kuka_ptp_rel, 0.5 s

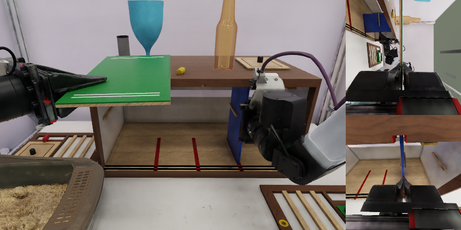R joints 29 94 32 60 28 1, 415 -173 159, 100 0 -3, 0 -100 0, 0. L joints -20 27 28 2 23 -91, 194 129 327, 72 -69 5, -4 2 100, 6. Camera -145 6 425, 92 2 -40, 2 -100 0

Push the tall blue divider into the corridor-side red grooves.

R: PTP_REL {A1 0.11, A2 -0.40, A3 -0.14, A4 -0.53, A5 0.26, A6 0.12}
L: PTP_REL {A1 -22.07, A2 2.98, A3 -5.98, A4 7.00, A5 -18.76, A6 3.61}
L: GRIP(0.0)
